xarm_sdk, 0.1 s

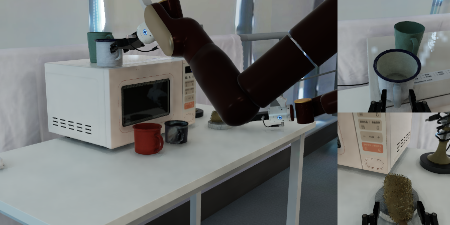R 579 -295 34, 93 32 -18, 33 -94 1, 65. L 711 158 315, 92 -21 -34, -22 -97 0, 39. Camera -225 1095 407, 61 -76 -21, -78 -62 0
right.set_servo_cartesian([579.1, -294.5, 33.8, 176.4, -79.8, 22.6])
right.set_gripper_position(774)
left.set_servo_cartesian([710.8, 157.9, 315.1, -179.8, -69.9, -13.1])
left.set_gripper_position(467)

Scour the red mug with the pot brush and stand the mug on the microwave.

right.set_servo_cartesian([579.9, -295.8, 34.7, 175.6, -79.9, 23.4])
right.set_gripper_position(789)
left.set_servo_cartesian([703.1, 160.4, 320.1, -179.9, -70.0, -12.8])
left.set_gripper_position(477)
